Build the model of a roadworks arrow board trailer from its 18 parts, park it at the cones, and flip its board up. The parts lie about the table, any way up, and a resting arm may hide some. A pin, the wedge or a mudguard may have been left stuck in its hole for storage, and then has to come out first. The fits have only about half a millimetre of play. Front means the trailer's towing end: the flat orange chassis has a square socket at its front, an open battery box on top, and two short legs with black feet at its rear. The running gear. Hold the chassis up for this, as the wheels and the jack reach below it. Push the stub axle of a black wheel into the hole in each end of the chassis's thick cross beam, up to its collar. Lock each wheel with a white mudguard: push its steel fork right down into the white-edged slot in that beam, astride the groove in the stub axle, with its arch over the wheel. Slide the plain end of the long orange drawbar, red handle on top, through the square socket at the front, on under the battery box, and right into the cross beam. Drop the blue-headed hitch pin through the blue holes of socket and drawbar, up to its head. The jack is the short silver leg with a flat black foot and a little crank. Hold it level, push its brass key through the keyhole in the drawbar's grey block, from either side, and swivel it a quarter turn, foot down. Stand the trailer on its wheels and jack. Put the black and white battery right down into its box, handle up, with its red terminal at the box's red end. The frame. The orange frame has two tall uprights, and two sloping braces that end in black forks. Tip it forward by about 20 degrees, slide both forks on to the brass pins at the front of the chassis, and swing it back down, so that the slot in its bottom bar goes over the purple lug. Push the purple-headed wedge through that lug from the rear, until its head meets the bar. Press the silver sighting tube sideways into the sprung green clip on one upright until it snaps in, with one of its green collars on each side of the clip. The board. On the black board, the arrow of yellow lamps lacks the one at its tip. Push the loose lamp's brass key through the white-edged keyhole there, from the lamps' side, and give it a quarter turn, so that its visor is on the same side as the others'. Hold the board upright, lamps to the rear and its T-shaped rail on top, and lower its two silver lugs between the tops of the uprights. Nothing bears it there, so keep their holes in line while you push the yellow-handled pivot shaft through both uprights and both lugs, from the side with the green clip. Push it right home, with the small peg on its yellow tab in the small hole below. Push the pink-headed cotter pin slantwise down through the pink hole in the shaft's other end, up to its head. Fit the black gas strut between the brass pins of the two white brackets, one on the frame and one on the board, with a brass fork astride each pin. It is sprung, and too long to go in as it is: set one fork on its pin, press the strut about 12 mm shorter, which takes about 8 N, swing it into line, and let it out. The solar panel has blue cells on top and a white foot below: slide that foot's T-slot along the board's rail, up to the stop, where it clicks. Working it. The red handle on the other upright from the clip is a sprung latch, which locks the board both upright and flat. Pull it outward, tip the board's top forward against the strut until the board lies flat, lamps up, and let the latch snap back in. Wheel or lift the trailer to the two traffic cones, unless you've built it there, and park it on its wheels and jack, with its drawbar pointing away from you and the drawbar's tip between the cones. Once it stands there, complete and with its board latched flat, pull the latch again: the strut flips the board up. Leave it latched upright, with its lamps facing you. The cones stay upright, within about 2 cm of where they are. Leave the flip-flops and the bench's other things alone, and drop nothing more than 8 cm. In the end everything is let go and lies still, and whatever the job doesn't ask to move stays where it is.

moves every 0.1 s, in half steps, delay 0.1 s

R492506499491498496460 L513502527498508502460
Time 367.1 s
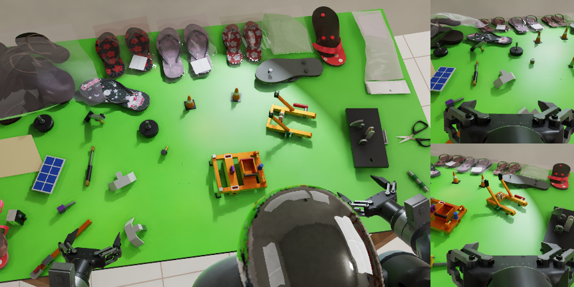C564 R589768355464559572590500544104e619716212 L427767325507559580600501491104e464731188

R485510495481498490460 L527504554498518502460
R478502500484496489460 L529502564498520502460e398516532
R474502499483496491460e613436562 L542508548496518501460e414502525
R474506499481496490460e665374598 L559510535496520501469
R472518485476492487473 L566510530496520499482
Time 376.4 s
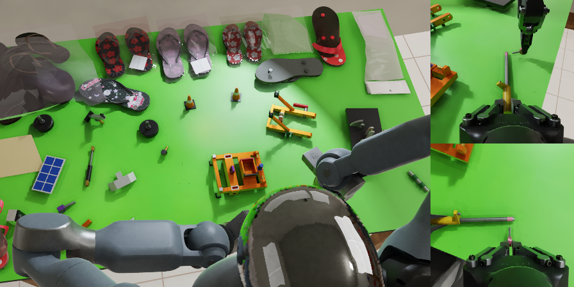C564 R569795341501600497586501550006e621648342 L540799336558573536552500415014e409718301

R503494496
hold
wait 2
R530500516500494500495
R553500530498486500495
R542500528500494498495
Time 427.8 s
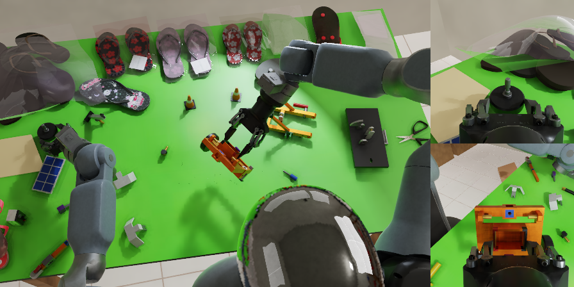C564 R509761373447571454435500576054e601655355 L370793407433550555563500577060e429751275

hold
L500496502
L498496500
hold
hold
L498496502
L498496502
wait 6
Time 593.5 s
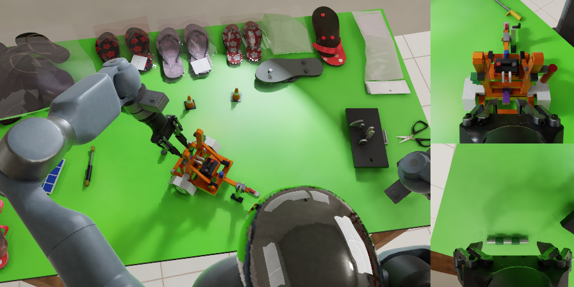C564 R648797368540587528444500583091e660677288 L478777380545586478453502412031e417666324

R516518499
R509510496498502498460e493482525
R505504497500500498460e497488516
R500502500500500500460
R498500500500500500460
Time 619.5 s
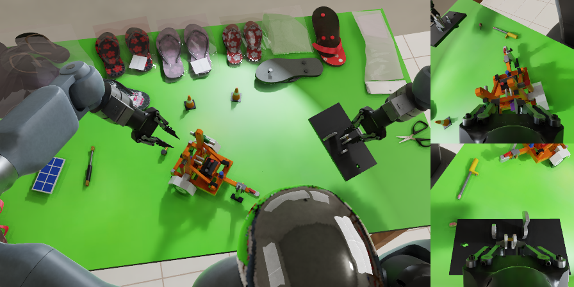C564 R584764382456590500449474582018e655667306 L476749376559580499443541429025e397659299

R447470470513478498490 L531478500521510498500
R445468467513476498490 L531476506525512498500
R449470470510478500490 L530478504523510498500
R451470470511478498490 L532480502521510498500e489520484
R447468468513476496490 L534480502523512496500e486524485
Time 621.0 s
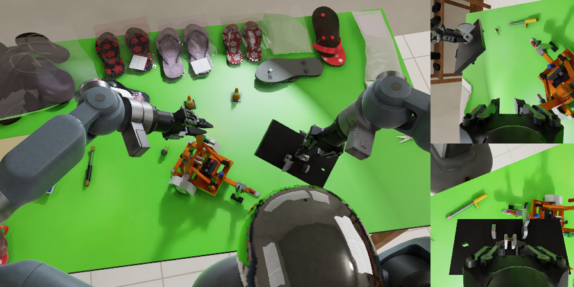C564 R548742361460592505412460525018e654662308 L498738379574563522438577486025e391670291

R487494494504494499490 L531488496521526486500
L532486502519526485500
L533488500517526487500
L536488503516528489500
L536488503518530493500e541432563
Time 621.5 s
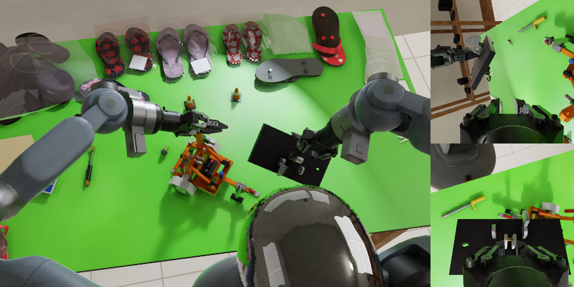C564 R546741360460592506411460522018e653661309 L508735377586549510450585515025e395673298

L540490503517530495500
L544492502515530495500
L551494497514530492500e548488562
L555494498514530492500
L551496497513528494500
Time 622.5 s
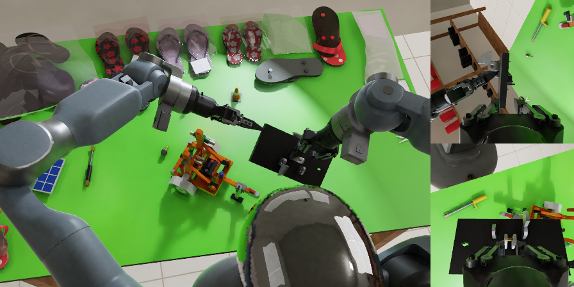C564 R547742360462592506411461523018e653661309 L528732376589542482472582550025e416662321

R492494499 L531500487503506496500e531478520
R490492500 L532500483500508498500e537468521
R487492502 L530500479500508500500
R486490501501500506490 L531502477498508498500
R485488503501500506490 L531504473498508498500e530482516
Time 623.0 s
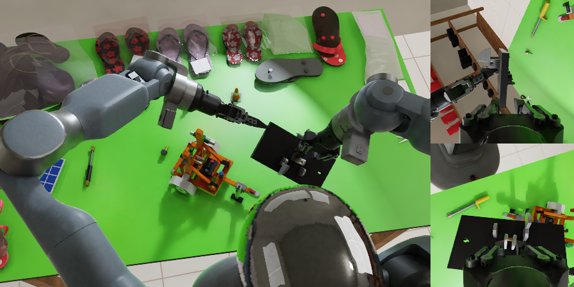C564 R548743359463593505410463523020e653661309 L531732377589542482473580553025e421658324

R485488503501500506490 L532504471498508498500e535476519
R497494504 L520506481500508500500
hold
hold
R504502501
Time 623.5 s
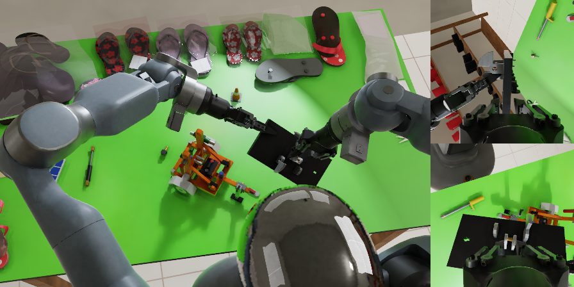C564 R546741360460591505411460522020e653661309 L535733373589540477477581554025e425656327

R504502501
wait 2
L511504496
L522508492
L520506491
L518504493e521484508
L517504497e525480509
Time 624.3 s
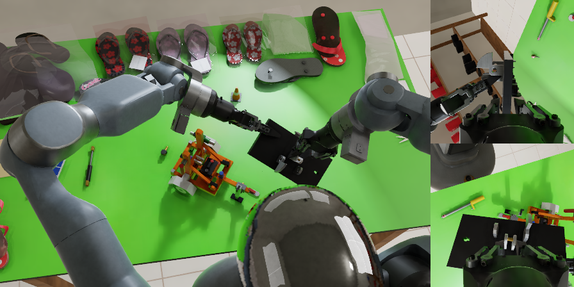C564 R546741360460592505411460523020e653661309 L539734372589540477477581554025e427656328

L516506493
L511506496
L511504496
L509504496
L511502496
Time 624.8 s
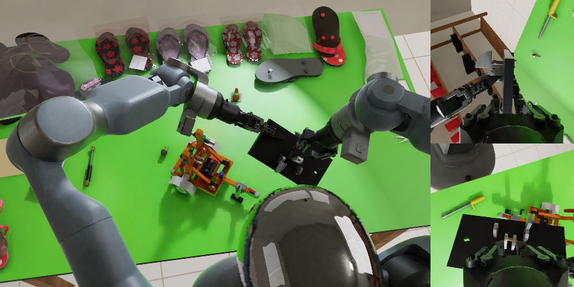C564 R546741360460592505411460523020e653661309 L542736371588541477477581554025e430654329

L513504496e513490505
L511502496e515488505
L503502496498500502475
L500498500498498502475
L500498500500500500486
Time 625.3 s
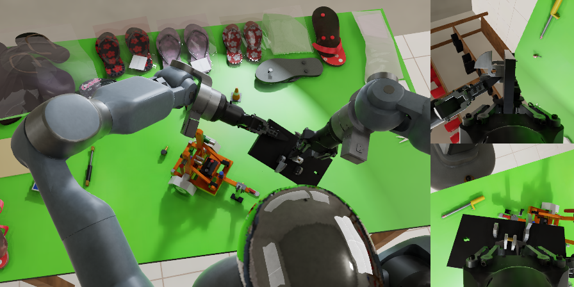C564 R546741360460592505411460523020e653661309 L544737371589540477477582553012e432653330

L500498500500500500489
L500498500500500500489
L500498500500500500489
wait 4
R500500500500500500519
R500500500500500500519
R500500500500500500516
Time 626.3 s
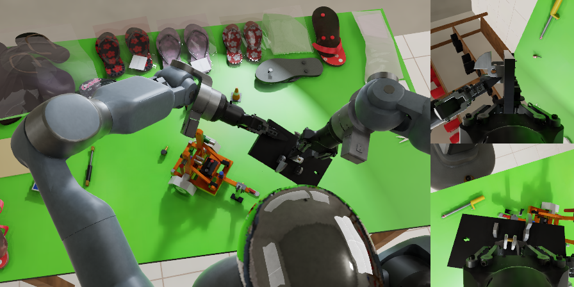C564 R546741360460591505411460523033e653661309 L543737371588541477476581553012e432653330

R500500500500500500505
hold
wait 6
R502492498
R504484499
R508464499
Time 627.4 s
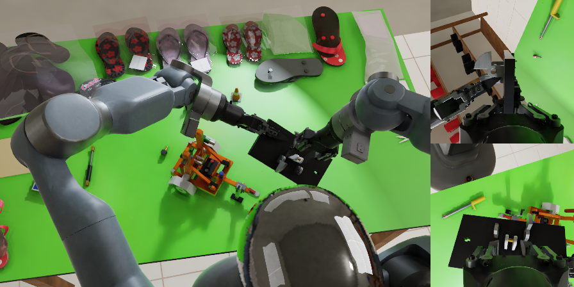C564 R547740359460592505411460523037e653661308 L543737371588541477476581553012e432653330

R514450501
R516444503
R517444505
R509466506 L470498496504496501490
R503488507 L441498491506494499490
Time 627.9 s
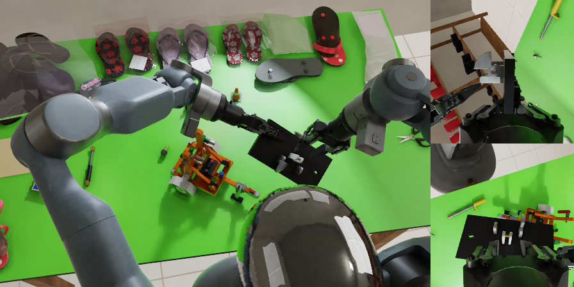C564 R550729359460592505411460523037e655661305 L542736371589540478477581554012e430652328

L454504494
L461500493512490500490
L448490494526482501490
L432486493528476501490
L444484485526478501490
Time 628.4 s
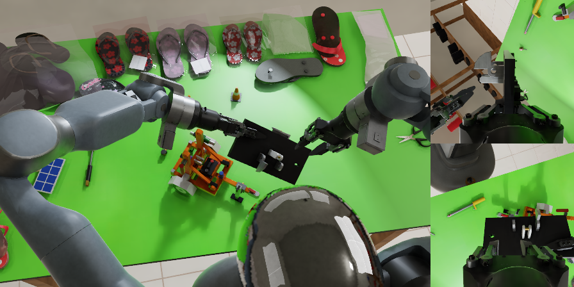C564 R550729359460592505411460523037e655662304 L527734372591542499468570563012e415648315

L446482486526478501490
L447480490528478501490
L449482490529478499490e435514413
L451482491527480499490e439524411
L452482493527478499490
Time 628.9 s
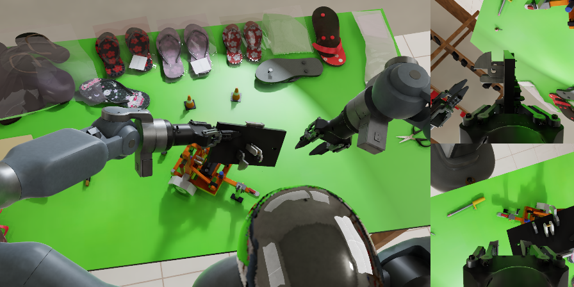C564 R550729359460591505411460523037e655662304 L512728372587539529453552571012e398648293

L454480497529478499490
L454482494529478499490
L452482497528476501490
Re498488498 L454484497527476499490
Re498488498 L456484498529478499490e475550428
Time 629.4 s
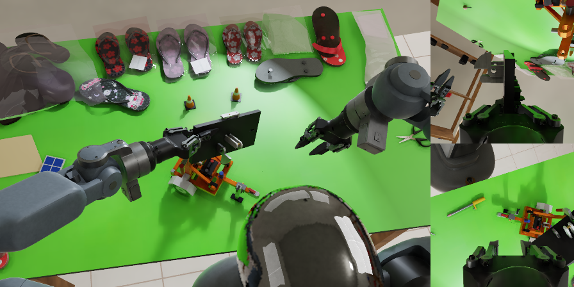C564 R551729359460591505411460523037e655661304 L498723373578526557437532571012e388655272

L456488498529478499490e478552433
L458488498527476499490
L458492498527476499490
L458494498529478499490
L458502498527478499490
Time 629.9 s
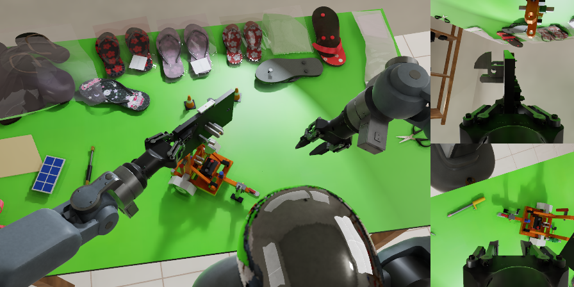C564 R550729359460591505411460523037e655660304 L486718374563507577423512562012e384667260

L458506498527476499490e497538495
L462516497527476499490e497542514
L464520499525478498490
L478520498512488500490
L484524499504492499490
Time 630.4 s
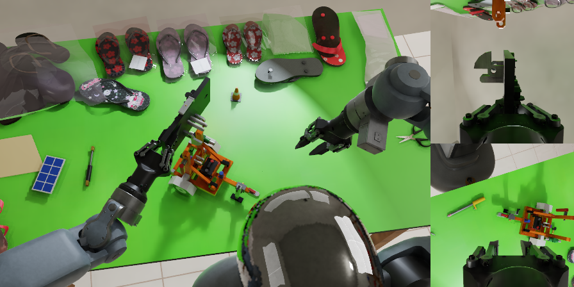C564 R550729359460591505411460523037e655660304 L477720374548489587412500548012e384677260

L496522499
L496526499
L496520499
L500514500
L500512500
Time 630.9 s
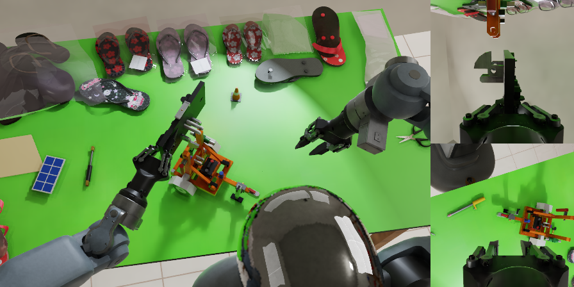C564 R550729359460591505411460523037e655660304 L476725374547488588412500547012e384683258

L500512500
L500512498
L500512498502498500490
L502506498
hold
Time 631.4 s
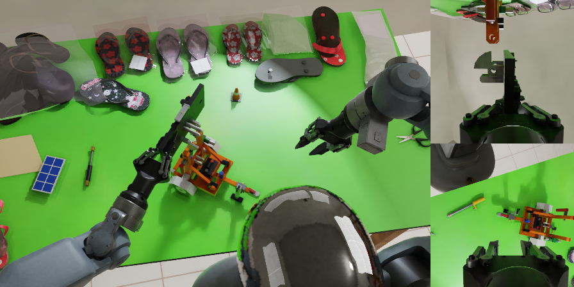C564 R550729359460591505411460523037e655660304 L476727374546487588411500546012e384686258

hold
hold
L500510500
L498520500
L498520498
L500516498
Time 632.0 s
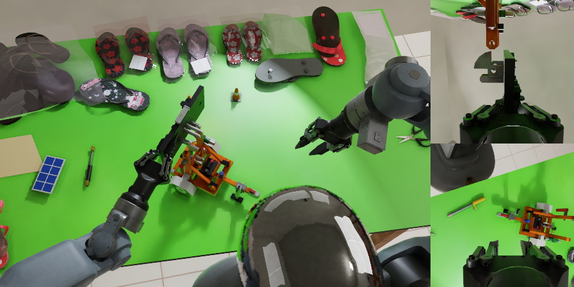C564 R550729359460591505411460523037e655660304 L475730373546487588411499546012e384689257

L500514500
L500514500
L500510500
L500508498
L500510498
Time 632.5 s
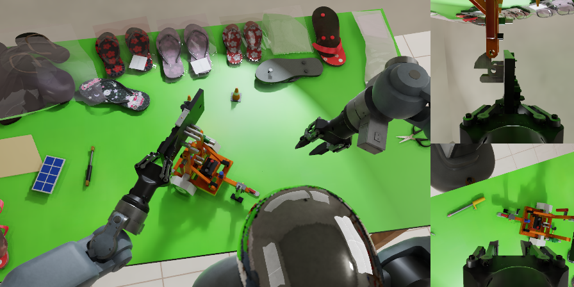C564 R550729359460591505411460523037e655660304 L475733373546487588411499546012e385692256

L500514498
L500512498
L500506500
hold
hold
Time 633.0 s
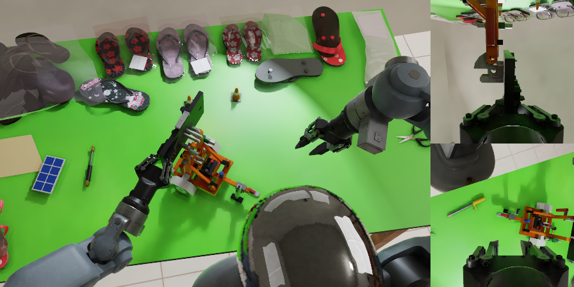C564 R550729359460591505411460523037e655660304 L475735373546487588411499546012e385694255

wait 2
L500504498
L500506498
L500510498
L500510500
L498512500
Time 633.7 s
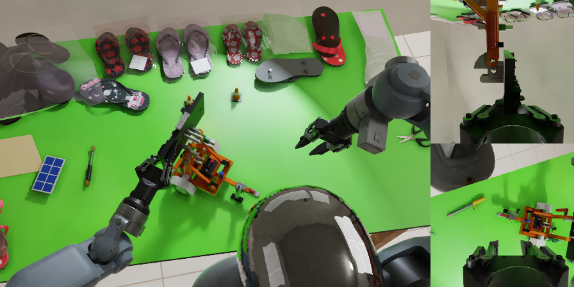C564 R550729359460591505411460523037e655660304 L475737373546487588411499546012e386696255

L498510500
L500506500
hold
hold
hold
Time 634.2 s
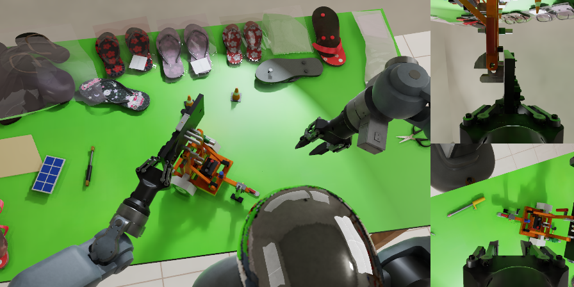C564 R550729359460591505411460523037e655660304 L475738373546487588411499546012e386697255

L500506500
L500510500
L500512500
L500512500
L500512500
L500508500
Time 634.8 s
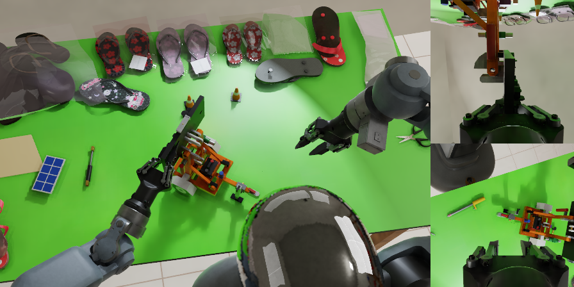C564 R550729359460591505411460523037e655660304 L475741373546487588411499546012e387699254

hold
hold
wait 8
R497510495505484497493
R496522491507468495493
R495532485505464493495
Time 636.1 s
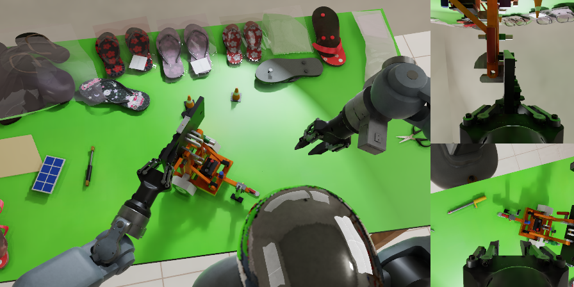C564 R550730358461592504409461510032e654659306 L475741373546487588411499546012e387700254

R494534487505466493500
R495534485507464495500
R495536483507464495500
R493538480505464493500
R491538480505464493500
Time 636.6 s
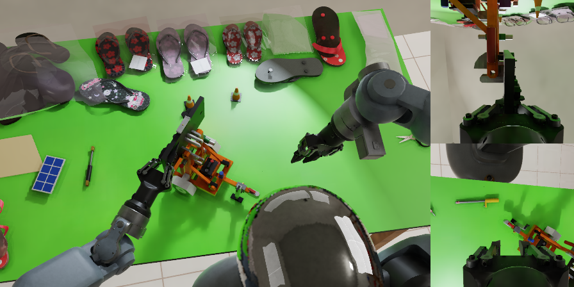C564 R548739355466594498409466477031e649653311 L475741373546487588411499546012e387700254

R491538480507464495500
R492538478507462495500
R498534479505460493500e407334521
R509536485508462489500e424398525
R505540487508466489500
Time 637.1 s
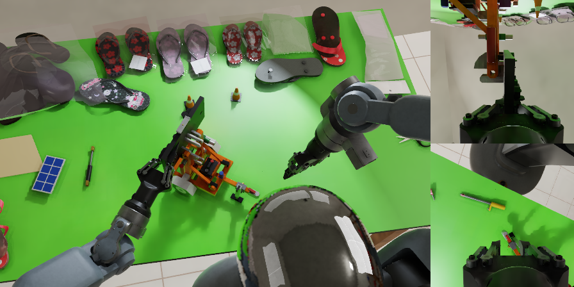C564 R545748351472596494421474445031e637634319 L475741373546487588411499546012e387700254

R494542479505464493500
R490542476505462495500
R492540478505464495500e455484536
R490542476505464495500e444474536
R494542479507462493500
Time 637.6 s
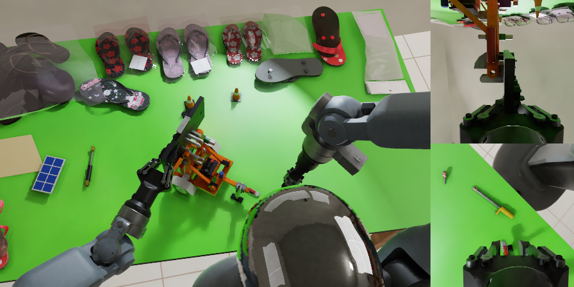C564 R543758347480598493443482420031e625630328 L475741373546487588411499546012e387700254

R495544475505464493500
R490544476505464495500e434482539
R490544478505462495500e418474538
R498544479507462493500
R496546479507464493500
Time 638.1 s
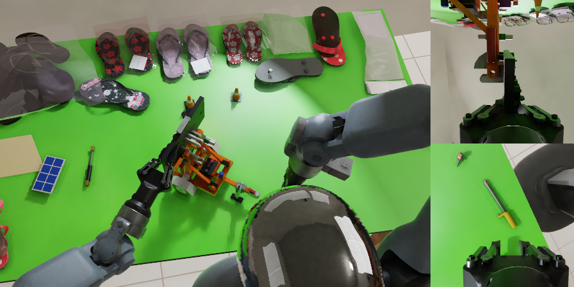C564 R541769343487599495473492404031e609627338 L475741373546487588411499546012e387700254

R492548476505464493500e410492536
R490548478505464495500e398490534
R497550481505462493500
R497550483505466493500
R494544487505470495500
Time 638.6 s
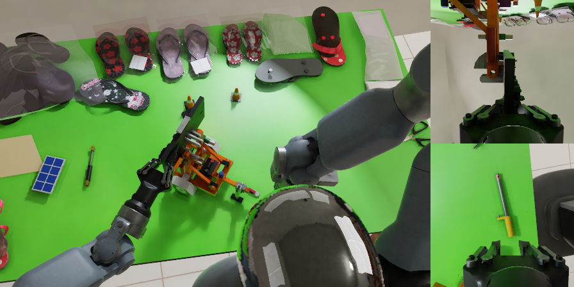C564 R539781339495600498506498400031e591628346 L475741373546487588411499546012e387700254

R494532491505478497500
R495528495502488498500
R496526497502492500500
R498522500
R500518498500496500500
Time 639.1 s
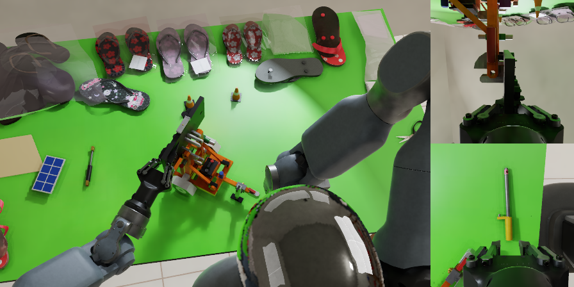C564 R538788337496600500518500402031e583634351 L475741373546487588411499546012e387700254

R498514500
R500514500500496498500
R500514500e504520511
R500514500502496500500e508522510
R496510499
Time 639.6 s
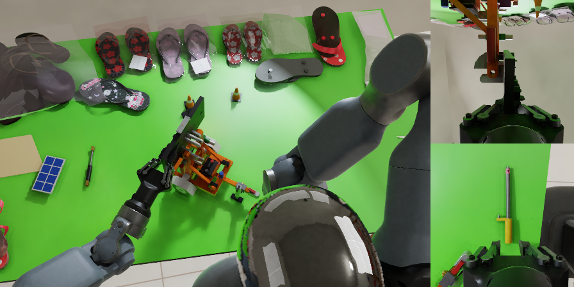C564 R538792337497600500521501402031e582637352 L475741373546487588411499546012e387700254

R498506498
hold
hold
hold
R500510502
R500516502
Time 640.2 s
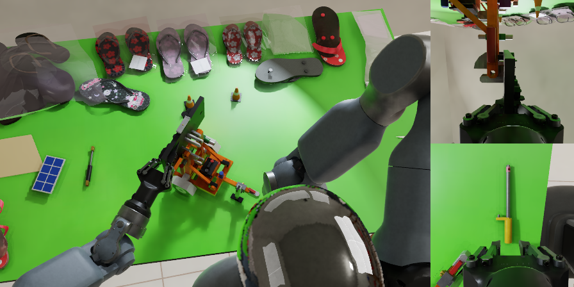C564 R538793337497600500522501402031e582640354 L475741373546487588411499546012e387700254

R500526502
R498532500
R500526500e506532511
R500518500e511524508
R498508502500500502469
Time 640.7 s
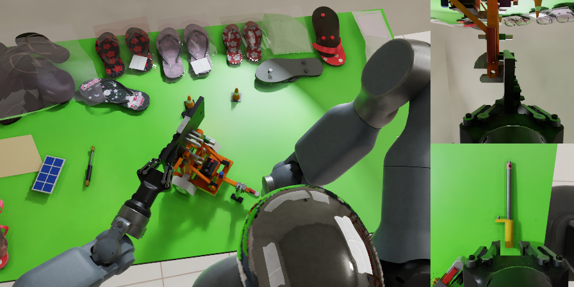C564 R538799337497600500522501402031e581645356 L475741373546487588411499546012e387700254

R498502502500500502469
R500500500500502500481
R502502500500500500487
R500500500498500500487
R500500500498500500487
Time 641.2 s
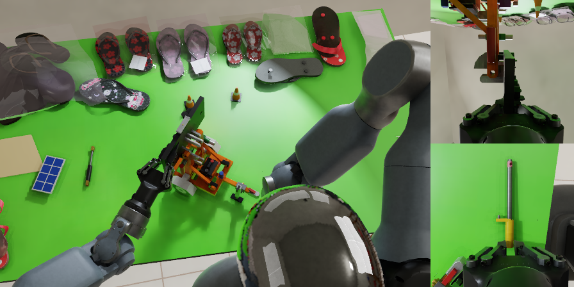C564 R538799337496600500522501402014e582645356 L475741373546487588411499546012e387700254

R500492500
R500484500
R500460500
R500440500
R498458500
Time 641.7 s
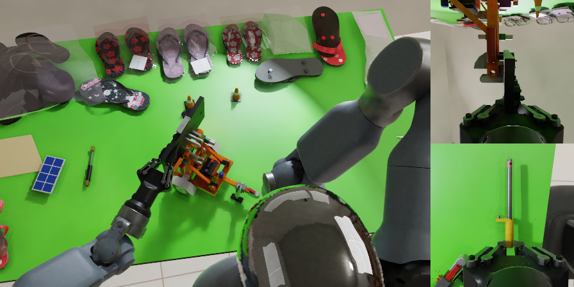C564 R538792337497600499522500402014e583642354 L475741373546487588411499546012e387700254

R498486500
hold
hold
hold
R499486504492512509490
R496474511486522520490
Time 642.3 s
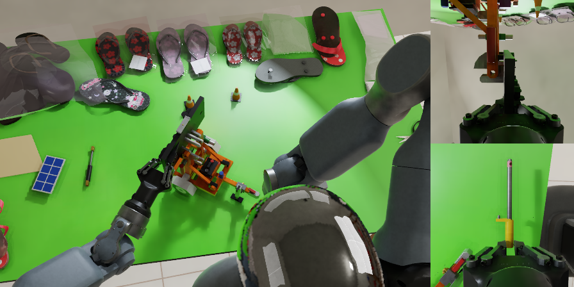C564 R537790336494600496519498402014e589638351 L475741373546487588411499546012e387700254

R496470532486526522490
R495470538484526521490
R495470548486526522490
R496470552486526520490
R494470556486526520490
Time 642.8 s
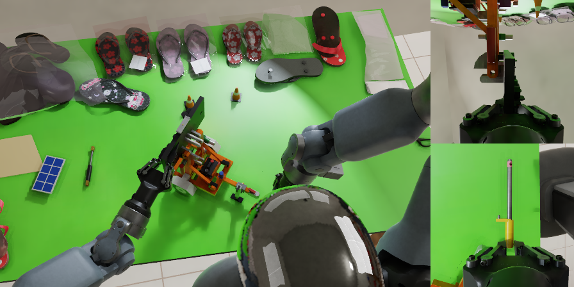C564 R536782344472595485498484401014e607637345 L475741373546487588411499546012e387700254

R491470559486526522490
R493472560486526522490
R493472562486526522490
R493474562484526521490
R492476564484526521490
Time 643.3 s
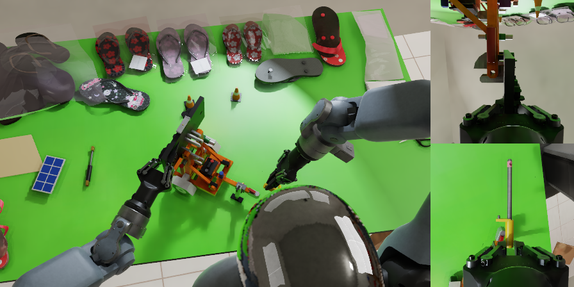C564 R533774357450584480481466408014e619641341 L475741373546487588411499546012e387700254

R492476566484526521490
R492476564484526521490
R490476565484526519490
R490478563484526519490
R490478563484526521490
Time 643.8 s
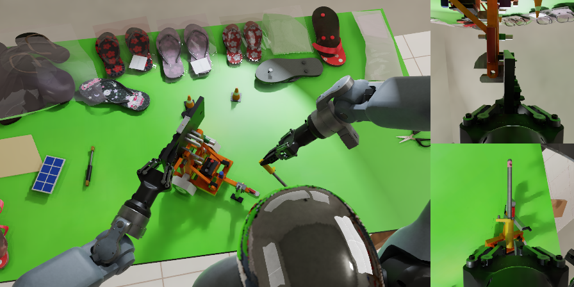C564 R529766372430569482469448421014e624649341 L475741373546487588411499546012e387700254

R492480564484526521490
R492480564484526521490
R493480562484526521490
R493482562484526519490
R491482561484526519490
